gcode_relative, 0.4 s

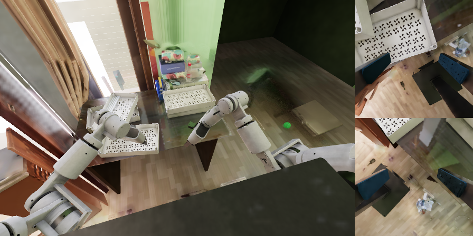R 474 -183 176, 27 26 -93, 69 -73 0, 94. L 535 99 167, 26 -16 -95, -51 -86 0, 94. Base. Head -16 52. Camera 59 -16 853, 63 -15 -76, -26 -97 -3

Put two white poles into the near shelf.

M100 (base) 19.7 1.3 0.5
